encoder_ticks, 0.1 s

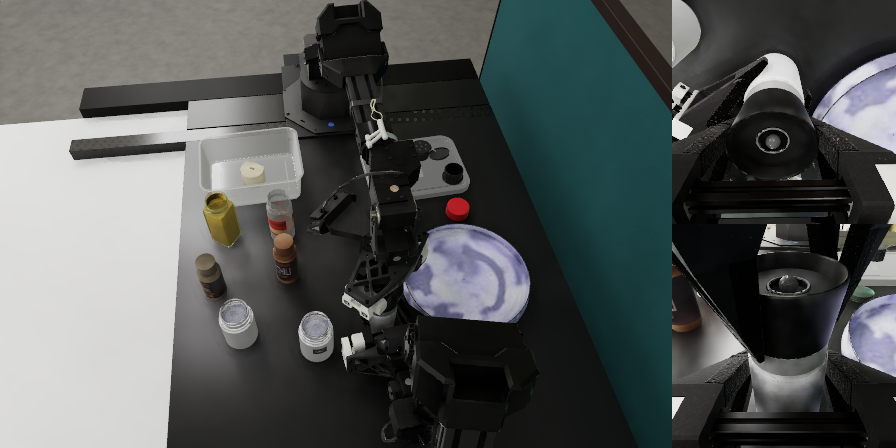R joints -12 26 64 -18 -82 0, 19 -74 46, -10 99 -12, 100 10 1, 48. L joints 3 42 -40 0 87 137, 23 -86 93, 0 -1 -100, 71 71 -1, 51. Camera -98 -466 815, 7 59 -81, 99 -12 0
1908,2340,2772,1848,1120,2044,48,2077,2531,1597,2048,3036,3611,51

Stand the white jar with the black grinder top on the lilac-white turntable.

1907,2341,2773,1845,1120,2045,43,2074,2531,1590,2043,3051,3631,59
